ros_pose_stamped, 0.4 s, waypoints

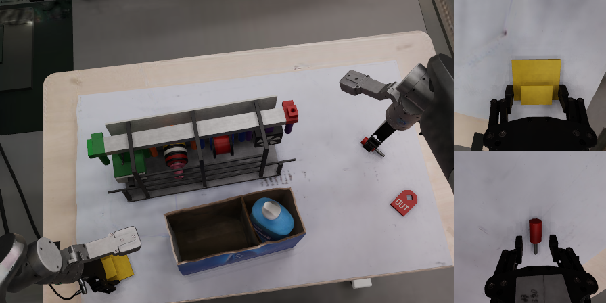R 534 -390 46, 7 5 -100, 64 -77 0, 36. L 333 212 23, 8 -26 -96, -96 -29 0, 59. Camera 175 -16 1030, 35 -5 -93, -13 -99 0
right_pose: {position: {x: 0.5338, y: -0.3898, z: 0.0462}, orientation: {x: -0.939, y: -0.342, z: -0.041, w: 0.014}}
right_gripper: {position: 0.0355}
left_pose: {position: {x: 0.3333, y: 0.2125, z: 0.0225}, orientation: {x: 0.795, y: -0.590, z: 0.112, w: 0.083}}
left_gripper: {position: 0.0592}

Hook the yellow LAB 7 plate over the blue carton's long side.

right_pose: {position: {x: 0.5339, y: -0.3897, z: 0.0461}, orientation: {x: -0.939, y: -0.342, z: -0.041, w: 0.014}}
right_gripper: {position: 0.0363}
left_pose: {position: {x: 0.3327, y: 0.2123, z: 0.0198}, orientation: {x: 0.795, y: -0.590, z: 0.112, w: 0.083}}
left_gripper: {position: 0.0188}
